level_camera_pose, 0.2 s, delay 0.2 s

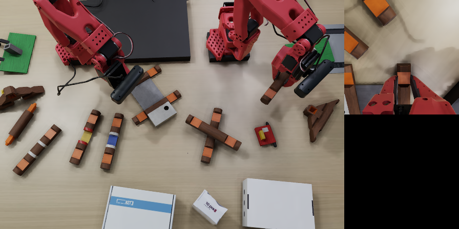R -123 628 307, 0 100 -1, -56 0 83, 19. L 245 581 304, 0 100 1, -77 -1 64, 20. Camera 641, -1 93 36, 100 1 0
R469657327500600499444500583019 L561645326500600501423499564020

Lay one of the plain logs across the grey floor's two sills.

R469657327500600499445500583009 L561645326500600501423499564007
